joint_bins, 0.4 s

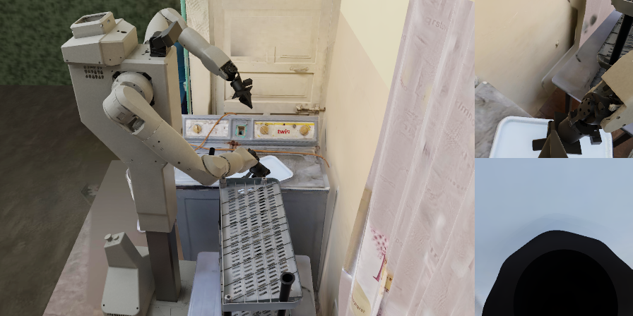R joints -44 0 92 58 105 28 19, 495 299 299, 29 46 -84, -72 68 13, 31. L joints 46 103 -74 -127 66 5 18, 427 334 688, 56 -61 -56, -76 -65 -5, 0. Camera 567 -1598 1704, -9 82 -56, 99 11 0

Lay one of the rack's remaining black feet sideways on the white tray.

134 128 120 126 139 131 124 136 128 129 128 128 128 130 127 0
